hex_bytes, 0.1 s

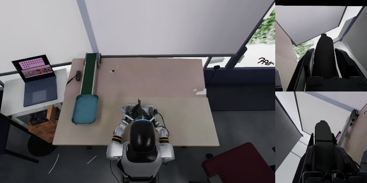R 14 1041 501, -66 -37 65, 1 87 50, 34. L -3 1025 524, 56 -41 72, 2 -86 -51, 40. Camera 1189, 0 85 53, 100 1 0

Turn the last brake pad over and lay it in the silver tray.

800800800800800800BDA80080080080080080069C
